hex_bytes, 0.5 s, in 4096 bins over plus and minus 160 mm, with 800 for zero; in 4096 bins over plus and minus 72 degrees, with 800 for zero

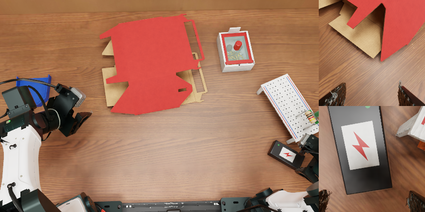R 461 863 117, -22 96 18, 67 1 74, 76. L -233 768 261, 48 71 51, 74 -1 -68, 53. Camera 910, 0 94 33, 100 0 0

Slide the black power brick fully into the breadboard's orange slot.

7F980D9557FB8037FC326800800800800800800717
